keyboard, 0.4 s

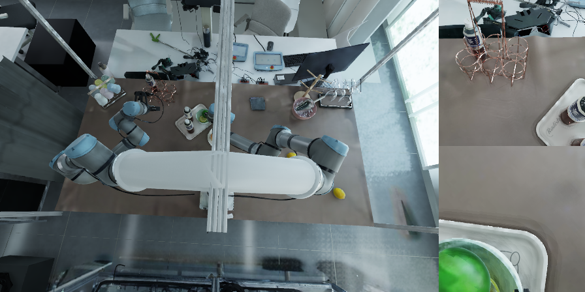R -71 1532 724, -16 98 15, 71 22 -67, 7. L -450 1197 659, 2 87 50, 100 0 -5, 88. Camera 1583, 1 95 31, 100 -1 0

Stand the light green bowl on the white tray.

R> a1 s1 z14 L> x1
